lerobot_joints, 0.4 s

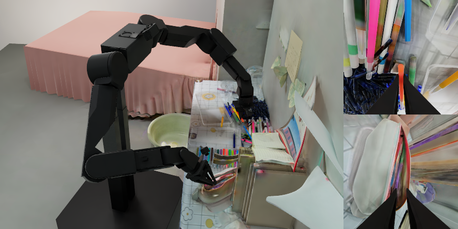R joints -16 46 42 -103 5 13 43, 554 -251 96, 77 7 -63, 62 -31 72, 19. L joints 66 -43 -103 61 61 -34 -47, 574 338 22, 0 0 -100, -88 -47 0, 8. Torso joints 60. Base. Camera 719 -1201 1067, -27 78 -56, 94 33 0
{"right_j1.pos": -16.1, "right_j2.pos": 46.5, "right_j3.pos": 42.1, "right_j4.pos": -103.4, "right_j5.pos": 5.2, "right_j6.pos": 12.5, "right_j7.pos": 43.5, "right_grip.pos": 19, "left_j1.pos": 65.8, "left_j2.pos": -43.3, "left_j3.pos": -103.0, "left_j4.pos": 60.8, "left_j5.pos": 61.3, "left_j6.pos": -33.6, "left_j7.pos": -47.5, "left_grip.pos": 8, "t1.pos": 60.0, "forward.pos": 0.0, "left.pos": 0.0, "turn_left.pos": 0.0}

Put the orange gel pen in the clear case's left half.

{"right_j1.pos": -16.1, "right_j2.pos": 46.7, "right_j3.pos": 42.1, "right_j4.pos": -105.3, "right_j5.pos": 4.1, "right_j6.pos": 12.5, "right_j7.pos": 45.0, "right_grip.pos": 19, "left_j1.pos": 66.1, "left_j2.pos": -43.0, "left_j3.pos": -103.0, "left_j4.pos": 60.1, "left_j5.pos": 61.4, "left_j6.pos": -35.0, "left_j7.pos": -47.9, "left_grip.pos": 0, "t1.pos": 60.0, "forward.pos": -0.1, "left.pos": 0.1, "turn_left.pos": 0.0}
